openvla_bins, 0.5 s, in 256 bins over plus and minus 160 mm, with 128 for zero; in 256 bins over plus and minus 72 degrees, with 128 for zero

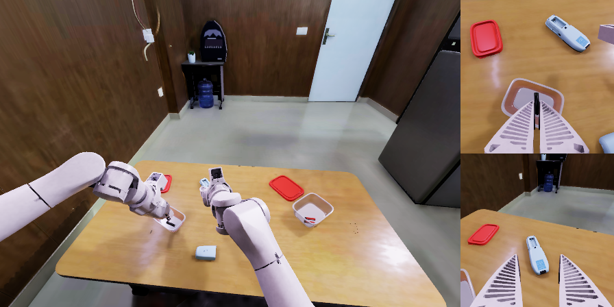R -71 139 767, -20 1 98, 97 -14 20, 76. L -241 247 729, 9 54 84, 97 13 -19, 8. Base. Camera 680, -1 -81 -58

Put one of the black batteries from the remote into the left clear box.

128 128 128 128 128 128 165 130 142 138 127 128 127 47 128 128 128
